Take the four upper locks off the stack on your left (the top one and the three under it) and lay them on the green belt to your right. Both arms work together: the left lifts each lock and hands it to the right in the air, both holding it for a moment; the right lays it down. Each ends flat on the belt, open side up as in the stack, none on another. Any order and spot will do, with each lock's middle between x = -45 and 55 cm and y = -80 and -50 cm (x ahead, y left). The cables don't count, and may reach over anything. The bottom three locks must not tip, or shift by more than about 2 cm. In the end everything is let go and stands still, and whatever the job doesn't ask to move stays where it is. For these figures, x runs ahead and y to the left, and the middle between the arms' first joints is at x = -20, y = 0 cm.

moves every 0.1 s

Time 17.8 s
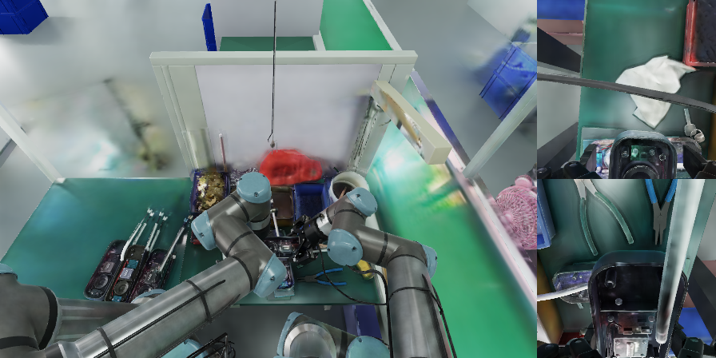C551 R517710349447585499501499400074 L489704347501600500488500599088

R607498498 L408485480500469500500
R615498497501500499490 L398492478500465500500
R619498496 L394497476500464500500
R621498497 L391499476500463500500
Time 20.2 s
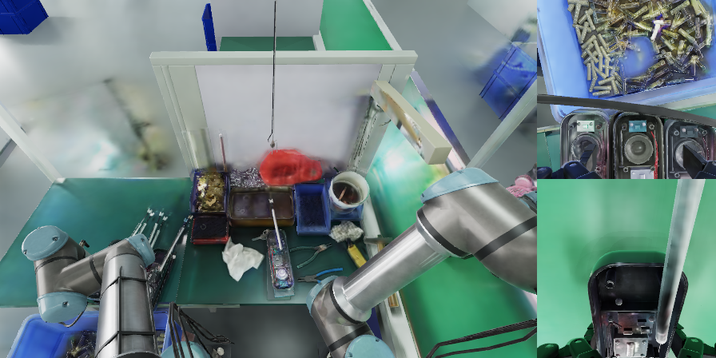C551 R654737363450587499501500400074 L381717321500600501401500516088

R502521499 L500501500
R501514499
R501508499
R501504499
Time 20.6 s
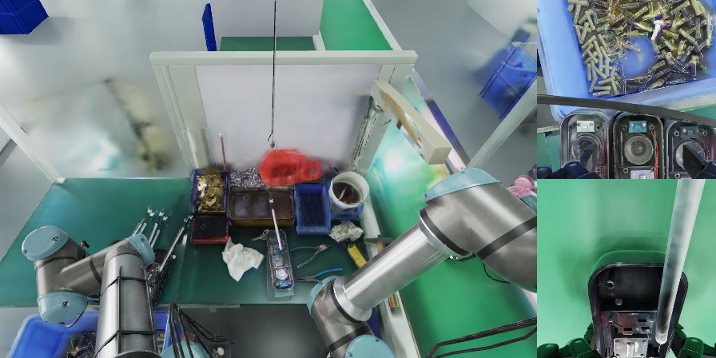C551 R654741363450587499501500400074 L381717321500600500401500516088

R501502499
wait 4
R500500499
R500501499
R500502500
R500503500
R500503500
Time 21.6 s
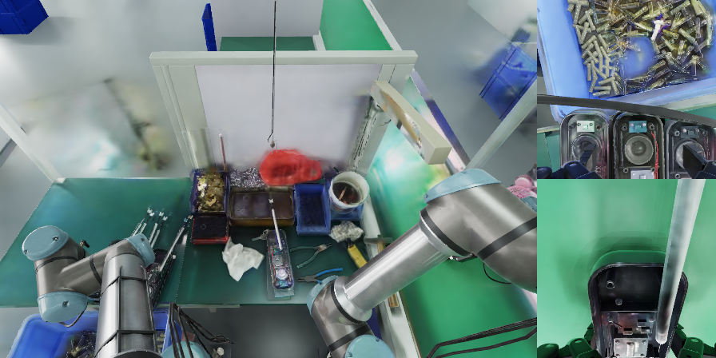C551 R654742363450587499501500400074 L381717321500600500401500516088

R500503500
R499504500
R499504500
R499504500
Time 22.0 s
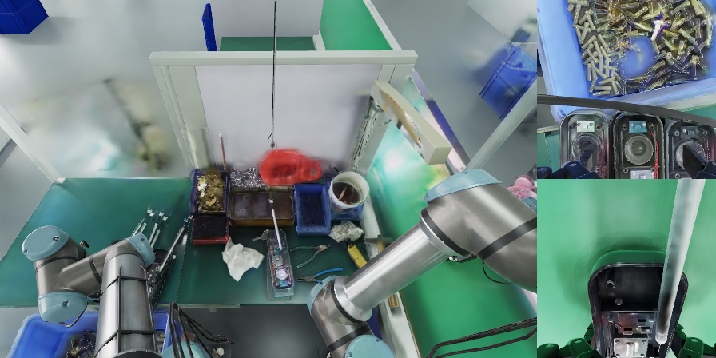C551 R654743363450587499501500400074 L381717321500600500401500516088

R500503500
R500504501
R500504501
R500500500
hold
R500499500
R500498500
R499497499
R499496500
R499496500
R500496500
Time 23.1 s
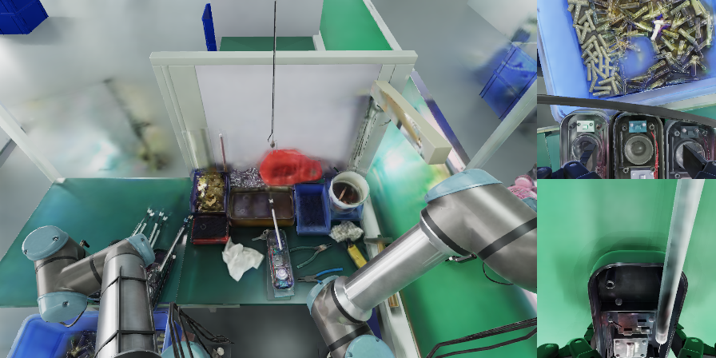C551 R654743363450586499501500400074 L381717321500600500401500516088

R500497500
R500498501
hold
hold
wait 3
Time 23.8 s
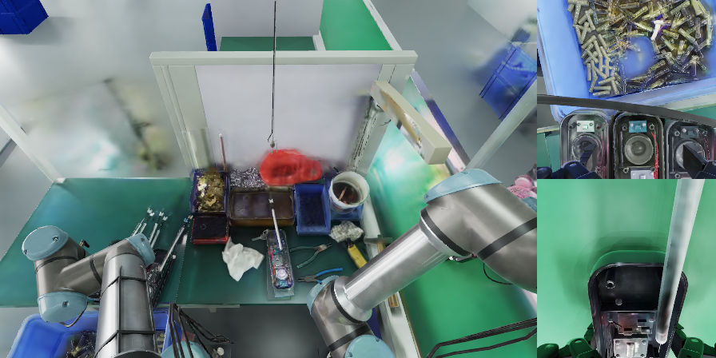C551 R654742363450587499501500400074 L381717321500600500401500516088

R500500500500500500515 L499501493500499500493
R500500500500500500515 L498502485500498500493
R500498500500500500515 L496513474500497500493
R500496500500500500515 L494524464500497500490
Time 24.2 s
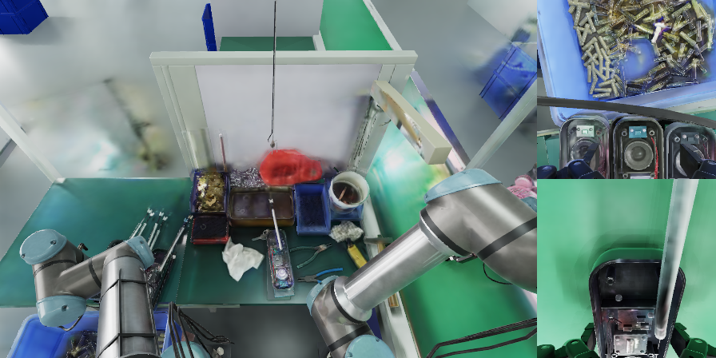C551 R654742363450587499501500400083 L380718318500600501401500515082

R500483500500500500510 L494535464
R500471500 L495544467500498500500
R500456500 L497548476
R500446500 L498550484
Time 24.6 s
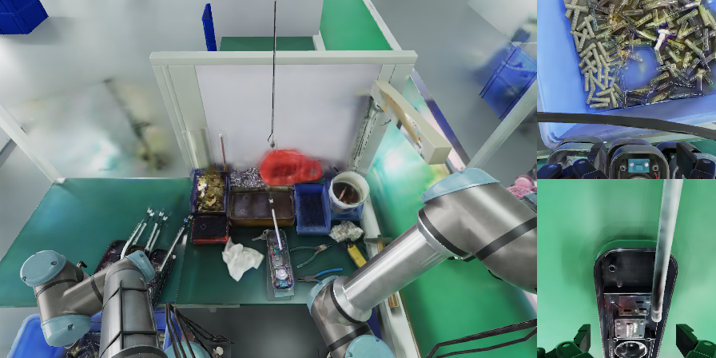C551 R654736363450587499501500400088 L379727310500600501401500513077

R500441500 L500542494
R500439500 L501534500
R500448499 L503523511
R500458499 L504514520
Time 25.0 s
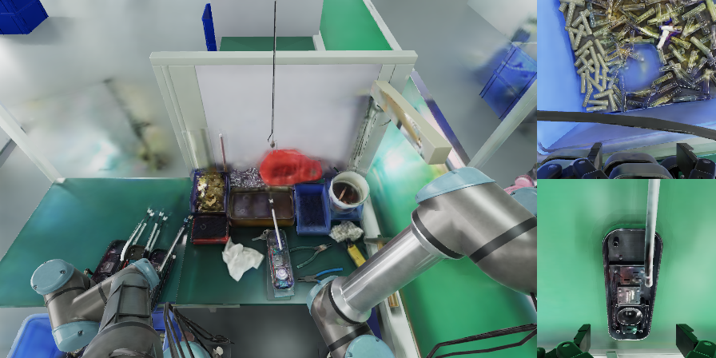C551 R654722363450587499501500400088 L379736310500600501401500512077

R499473499 L505508528
R500484499 L506504533
R500492499 L506502537
R500496500 L506501538
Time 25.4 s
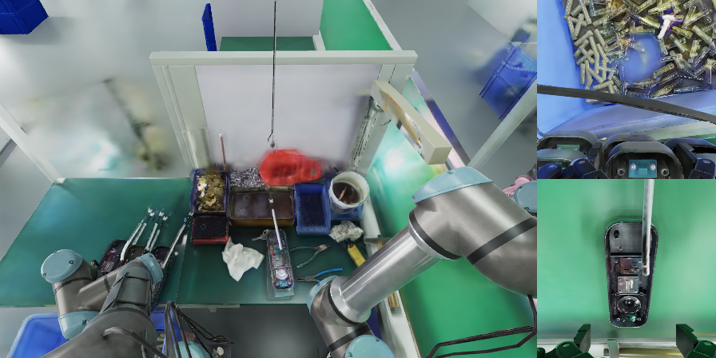C551 R654717363450587499501500400088 L380737317500600500401500512077

L507501539
L507500540
L506500538
L506500536
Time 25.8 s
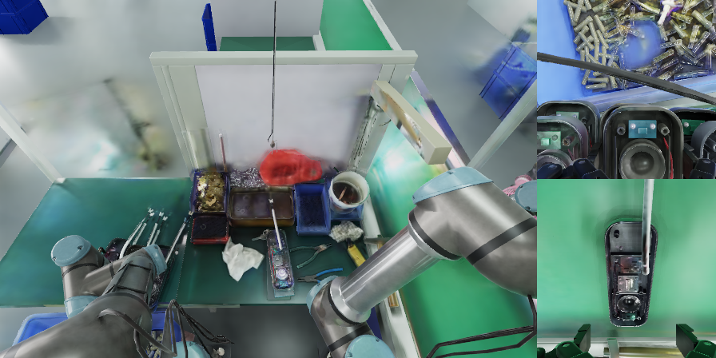C551 R654716363450587499501500400088 L381737327500600501401500512077

L505500529
L504501523
L503501515
L502501509
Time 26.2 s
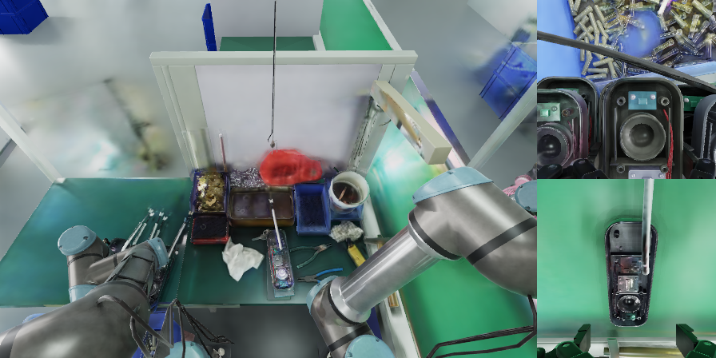C551 R654716363450587499501500400088 L382737332500600501401500512077

L501500505
L500500503
hold
hold
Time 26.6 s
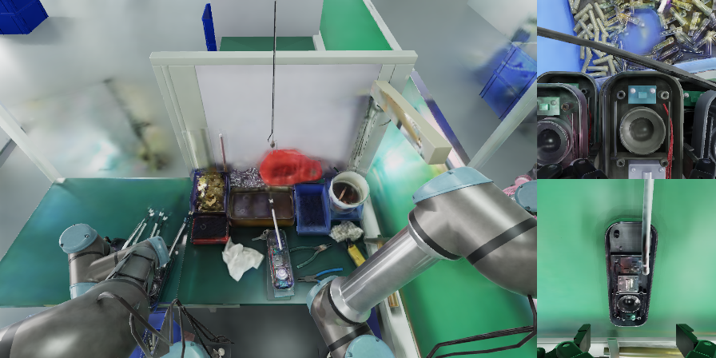C551 R654716363450587499501500400088 L382737334500600501401500512077

hold
hold
hold
R497500499 L500500499500500500473
R494500499 L500500499500500500473
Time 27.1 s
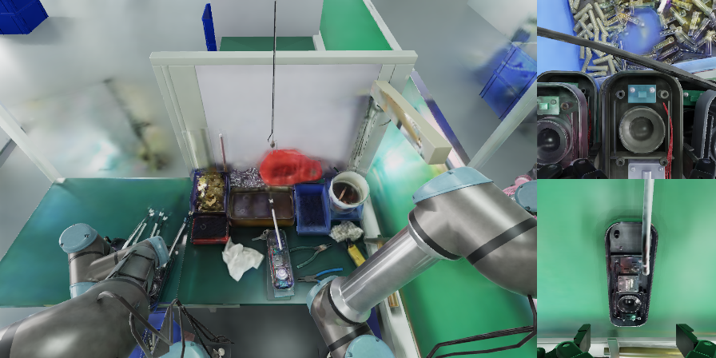C551 R654716363450587499501500400088 L382737334500600501401500513077

R481501497 L500500499500500500473
R468500495
R448500493 L501495499500500500477
R432500491 L501489499500499500477
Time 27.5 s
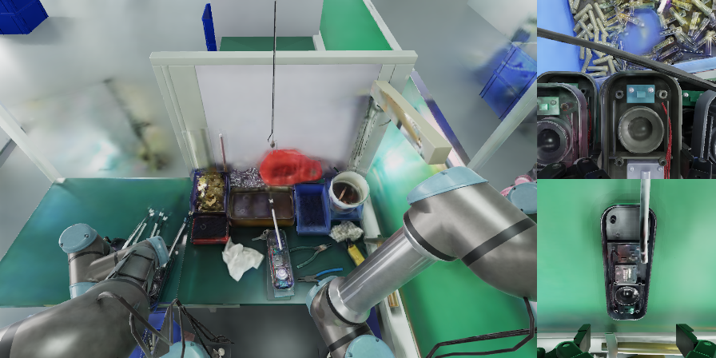C551 R647716362450587499501500400088 L382737333500600500401500513073

R416500489 L500475499500499500477
R405500488500500501500 L500461500
R397500488 L504450502500501501490
R392500487 L508443502500503501490
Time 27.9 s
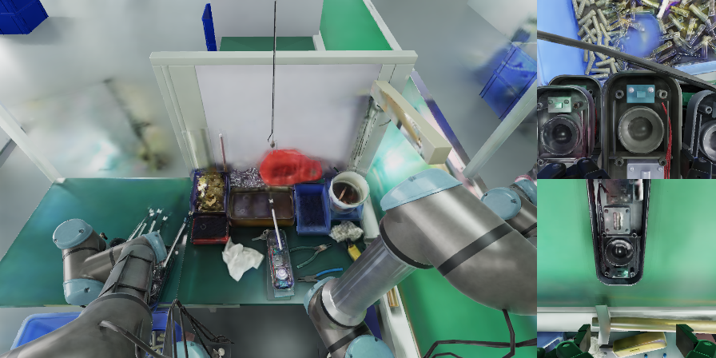C551 R626716358450586499501500400088 L383729333500600500401500512073

R390500487 L525441504500509501490
R389501487 L541441506500515500490
R389501487500500501500 L563452508501523500490
R389501487 L581462509501529500490
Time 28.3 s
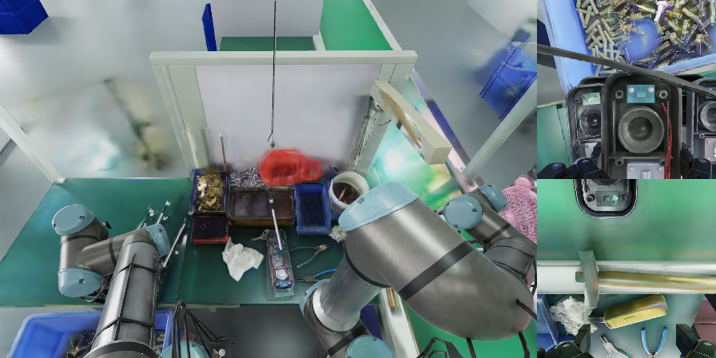C551 R599716355449586499501500400088 L391716335500600500403500523073

R389501488 L595475510501534500490
R389501489 L604486509500537500490
R389501491500500501500 L608493509500538500490
R389501492 L610497509500539500490
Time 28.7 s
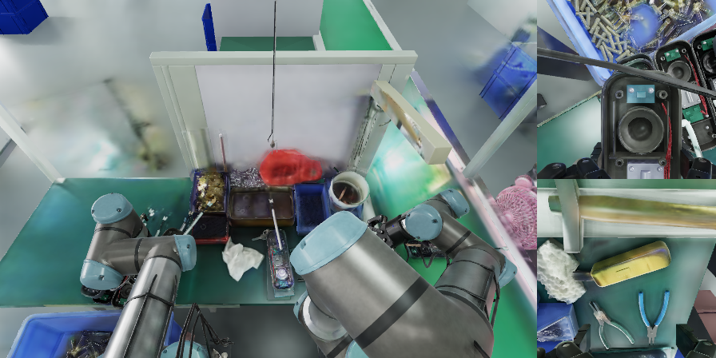C551 R573716351449586499501500400088 L415711338500600500414500551073

R389497494 L611499509500540500490
R389492496 L612500509500540500490
R391481498500500502500 L612500509500540500490
R392471499 L613500509500540500490
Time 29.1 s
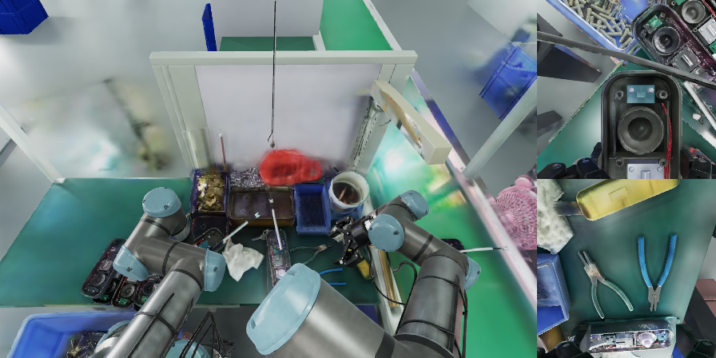C551 R546714350448585500501500400088 L442711342500600500435500576073

R400462499 L613500509500540500490
R406456499 L614500510500540500490
R421455498 L613499511501539500490
R434454499 L611499510501538500490
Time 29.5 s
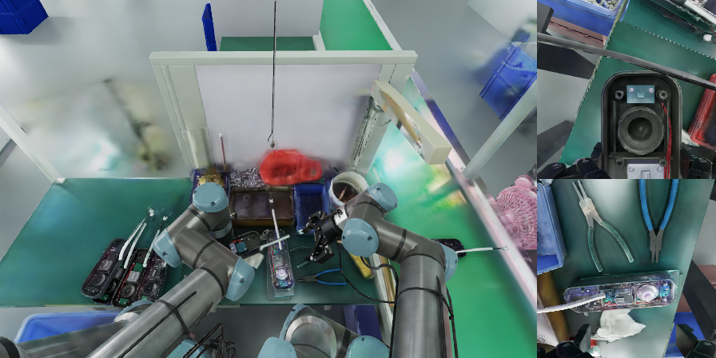C551 R524704349447585499501500400088 L469711345500600500464500593073

R452462499 L601499509501535500490
R466470499 L591500508501532500490
R479480499 L571500506500525500490
R488488499 L555500505500519500490
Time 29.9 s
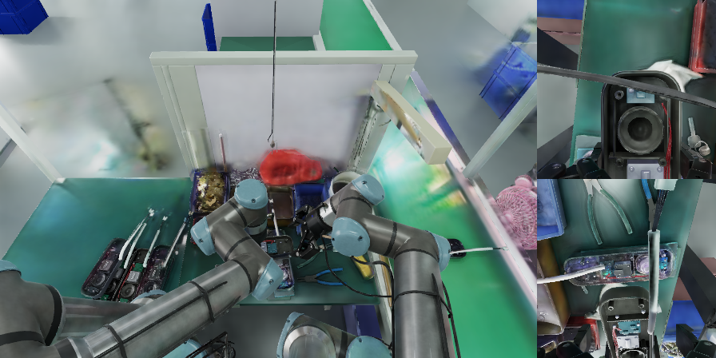C551 R514697349447585499501500400088 L490711348500600500490500600073

R494494500 L536499503500512499490
R497497500 L522499502500507499490
L513499502500504499490
L507499501
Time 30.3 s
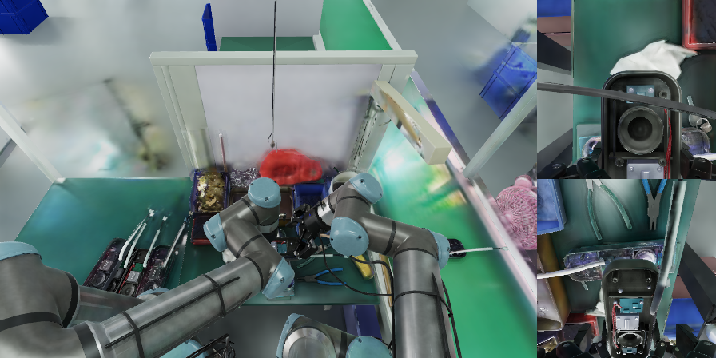C551 R513695349447585499501500400088 L497711349500600500498500600073

L505499501
L503499501
hold
hold
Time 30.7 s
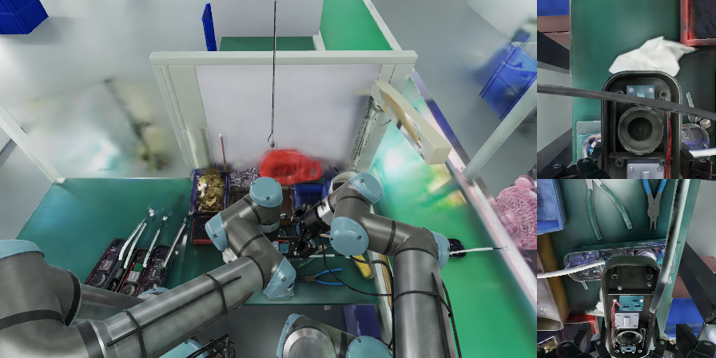C551 R513695349447585499501500400088 L498711349500600500499500600073

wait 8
R496506500
R492512500
R485523500
R479532500
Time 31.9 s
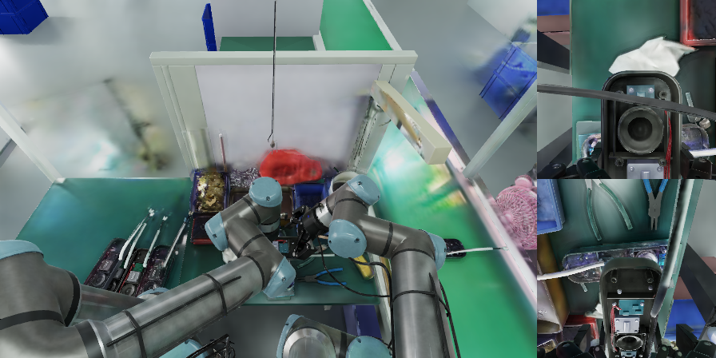C551 R512698349447585499501500400088 L498711349501600500499500600073

R476536500
R475537500
R479530500
R484523500
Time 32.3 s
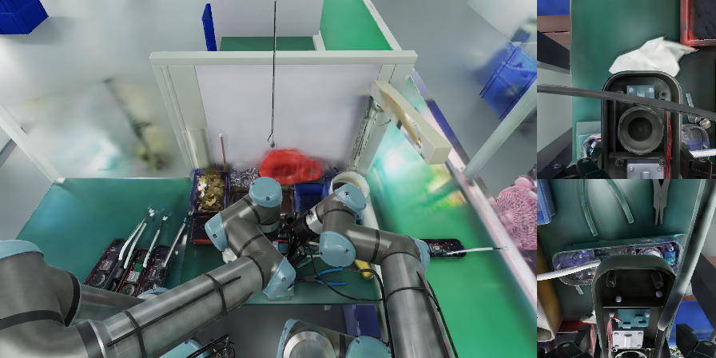C551 R506707349447585499501500400088 L497711349500600500499500600073

R489515499500500501463
R494508499500500501463
R496504500500500500463
R498502500
